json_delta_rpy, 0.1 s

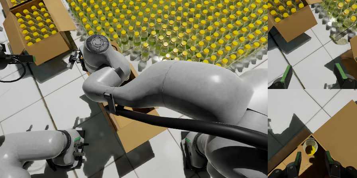R 339 190 238, 7 32 -95, 98 -18 1, 54. L 349 446 403, 48 1 -88, 1 -100 0, 91. Camera 59 -45 929, 28 4 -96, 1 -100 -4

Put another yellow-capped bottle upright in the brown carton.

{"right": {"position": {"x": 0.9, "y": -0.5, "z": -0.4}, "grip": 0.66}}
